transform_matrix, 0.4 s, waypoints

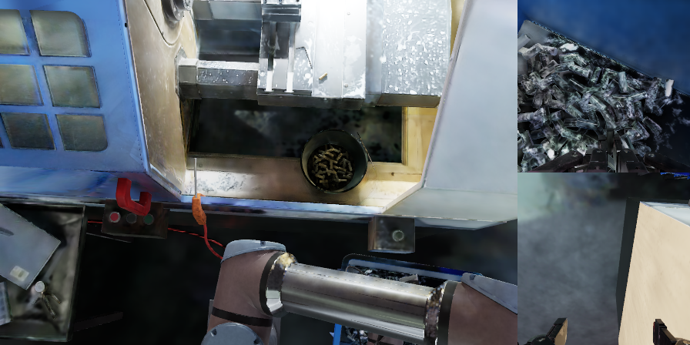R 376 -438 735, 48 0 -88, -2 100 -1, 87. L 81 -36 37, 0 0 -100, 33 -94 0, 9. Camera 146 307 1351, 22 6 -97, 7 -100 -5
right matrix: -0.877 -0.020 0.481 0.376 -0.022 1.000 0.002 -0.438 -0.481 -0.008 -0.877 0.735; gripper: 0.087
left matrix: 0.943 0.332 0.003 0.081 0.332 -0.943 0.000 -0.036 0.003 0.000 -1.000 0.037; gripper: 0.009

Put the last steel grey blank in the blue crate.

left matrix: 0.944 0.329 0.002 0.081 0.329 -0.944 0.001 -0.036 0.002 0.000 -1.000 0.036; gripper: 0.040
